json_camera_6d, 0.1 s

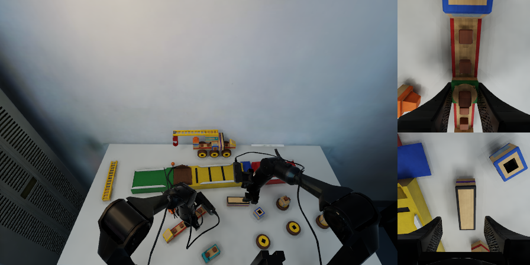R 193 254 844, -25 65 72, -7 73 -68, 53. L -46 360 827, 0 70 71, 62 56 -55, 31. Camera 872, -1 -70 -72
{"right": {"position": [0.193, 0.254, 0.844], "rotation": [0.965, 0.220, 0.141, -0.067, 0.730, -0.680], "gripper": 0.053}, "left": {"position": [-0.046, 0.360, 0.827], "rotation": [0.788, -0.435, 0.435, 0.615, 0.561, -0.554], "gripper": 0.031}}

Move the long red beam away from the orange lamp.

{"right": {"position": [0.228, 0.217, 0.807], "rotation": [0.939, 0.329, 0.104, -0.214, 0.792, -0.572], "gripper": 0.053}, "left": {"position": [-0.028, 0.335, 0.806], "rotation": [0.855, -0.389, 0.343, 0.518, 0.617, -0.592], "gripper": 0.000}}
